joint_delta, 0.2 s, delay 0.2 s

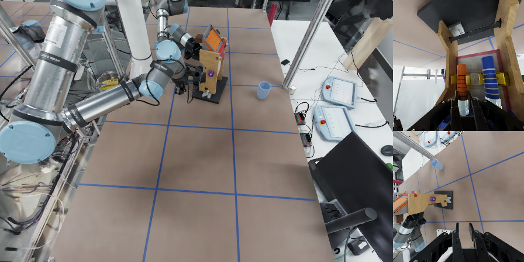R joints 62 -110 136 -58 141 72, 319 -419 343, 10 44 -89, -20 -87 -45, 29. L joints -12 -128 -88 -163 -52 158, 431 -68 243, 74 -62 -26, 64 77 0, 27. Camera 414 -1141 1008, -3 58 -82, 100 6 0

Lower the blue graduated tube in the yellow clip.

R500500500500500500499 L500500498499501500515
